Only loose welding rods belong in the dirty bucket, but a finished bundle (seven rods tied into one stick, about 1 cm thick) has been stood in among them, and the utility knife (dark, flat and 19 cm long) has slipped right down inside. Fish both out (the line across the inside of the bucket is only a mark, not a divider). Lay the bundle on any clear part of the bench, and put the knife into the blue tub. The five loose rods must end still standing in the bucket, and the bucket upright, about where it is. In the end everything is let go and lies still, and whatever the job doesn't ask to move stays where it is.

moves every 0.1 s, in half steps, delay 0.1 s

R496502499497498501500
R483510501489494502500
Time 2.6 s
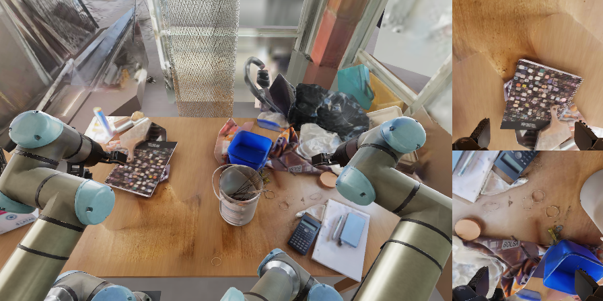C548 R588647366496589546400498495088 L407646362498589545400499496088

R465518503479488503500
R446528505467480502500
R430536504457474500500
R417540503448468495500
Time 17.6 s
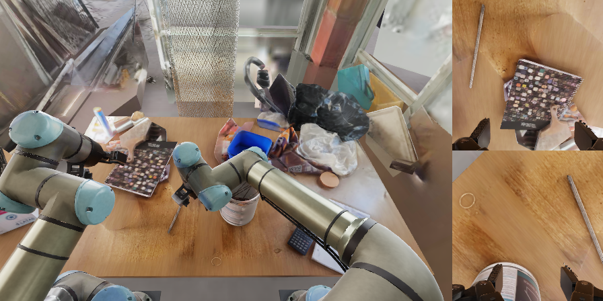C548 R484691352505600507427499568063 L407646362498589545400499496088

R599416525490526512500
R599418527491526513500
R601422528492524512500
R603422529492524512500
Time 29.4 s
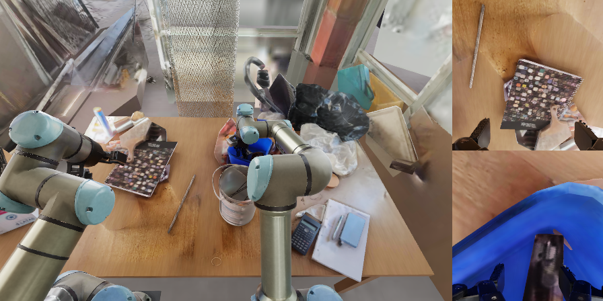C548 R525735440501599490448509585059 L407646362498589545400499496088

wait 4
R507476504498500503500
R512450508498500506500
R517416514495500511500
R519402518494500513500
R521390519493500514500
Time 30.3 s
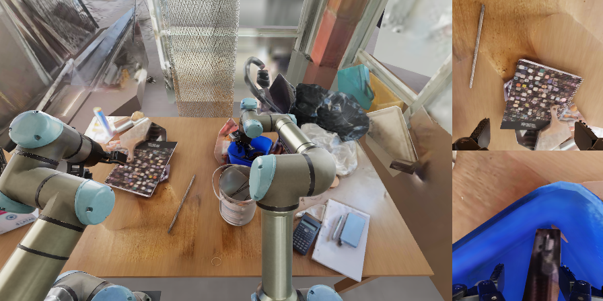C548 R528723442496599487448509585059 L407646362498589545400499496088

R522390517496500514500
R519388500496500509515
R518390488498500506515
R513402477499500502528
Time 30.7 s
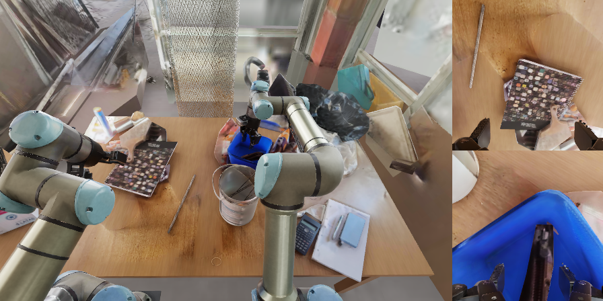C548 R531703442490598484447508584072 L407646362498589545400499496088

R510414478502500501516
R504450486500498500513
R503476495
hold
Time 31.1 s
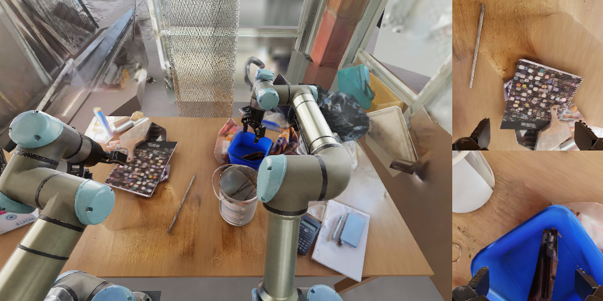C548 R532692440489598484447508584088 L407646362498589545400499496088

hold
hold
hold
hold
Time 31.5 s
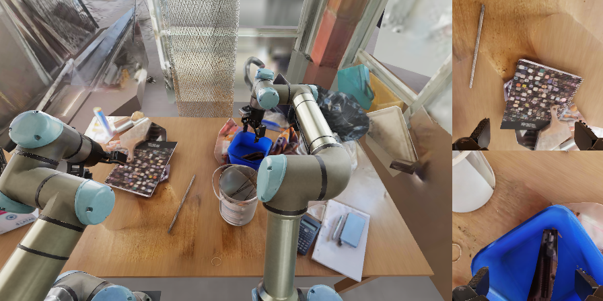C548 R533692440489598484446508584088 L407646362498589545400499496088

hold
hold
hold
hold
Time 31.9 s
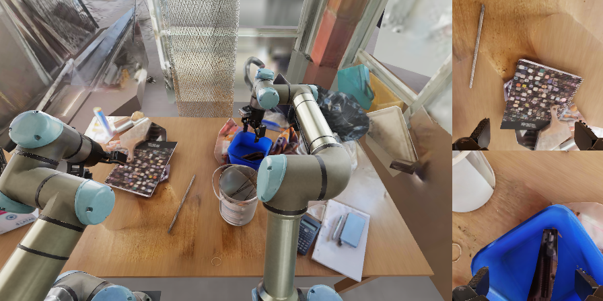C548 R533692440489598484446508584088 L407646362498589545400499496088

hold
hold
hold
hold
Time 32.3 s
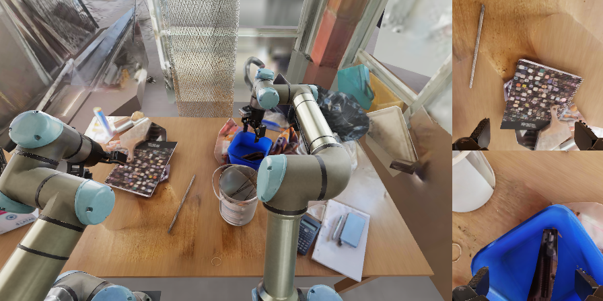C548 R533692440489598484446508584088 L407646362498589545400499496088

done
